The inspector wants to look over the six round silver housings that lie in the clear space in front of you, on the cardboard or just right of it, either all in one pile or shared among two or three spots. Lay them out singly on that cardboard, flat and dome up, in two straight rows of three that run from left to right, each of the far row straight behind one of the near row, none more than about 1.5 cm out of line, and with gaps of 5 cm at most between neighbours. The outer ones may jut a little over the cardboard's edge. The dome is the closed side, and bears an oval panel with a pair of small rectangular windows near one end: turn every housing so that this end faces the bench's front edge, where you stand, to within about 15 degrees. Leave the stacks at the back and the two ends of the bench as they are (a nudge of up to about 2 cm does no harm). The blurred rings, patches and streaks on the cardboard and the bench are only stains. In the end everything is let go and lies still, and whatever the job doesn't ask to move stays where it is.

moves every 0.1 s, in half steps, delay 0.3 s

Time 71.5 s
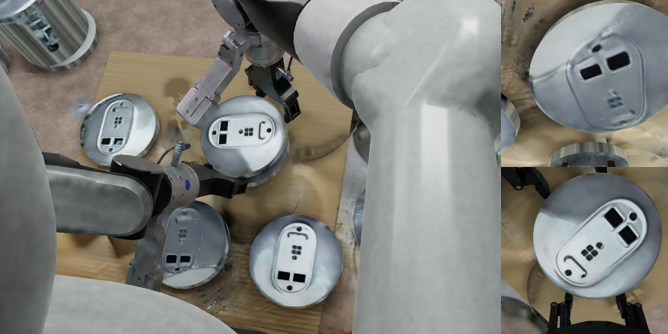C563 R472708374496600498430499572056e511606315 L452709345520587545409499542050e364625318

R486522478494496501500 L511500517
R486516478494496503500 L509494517
R486512478496496503500 L509490517
R487510480496496501500 L509488517503500495500
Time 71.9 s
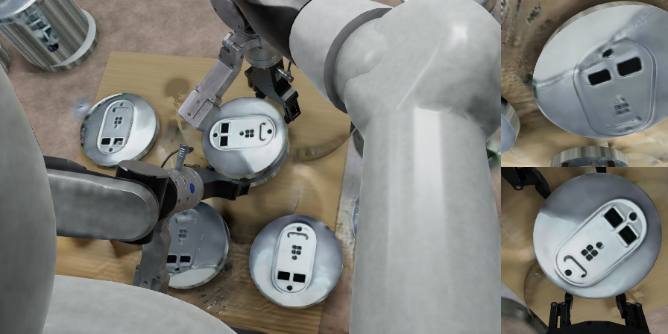C563 R472710374496600498429499571056e510607315 L452711345519587545409499540050e365626318

R487508480494496501500 L511488517503500495500
R485508480494496501500 L509488519506500497500
R485508480496496503500 L509486519506498497500
R487508480496496503500 L509486519506498497500
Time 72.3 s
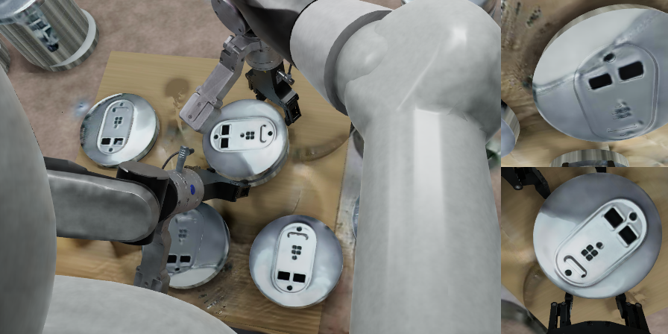C563 R472711374496600498429499571056e510608315 L452712345520587545409500541050e365627318

R489508480494496501500 L511486517505500495500
R487508480494496501500 L511488517505500495500
R485508480494496503500 L509488517
R485508480494496503500 L509488517
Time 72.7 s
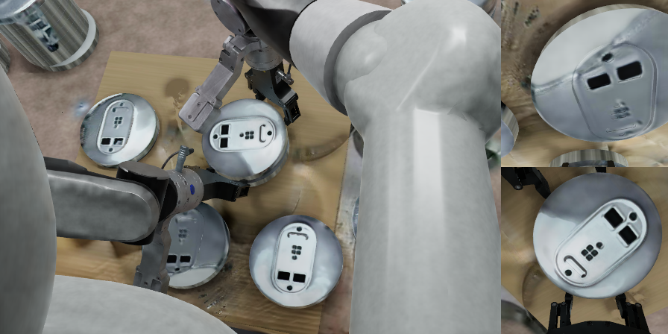C563 R472711374496600498429499571056e510608315 L452712345519587545409499541049e365627318

R485508480494496503500 L509488517
R484508478496496501500 L509488517
R484508478496496501500 L509488517
R485508480494496503500 L509488517
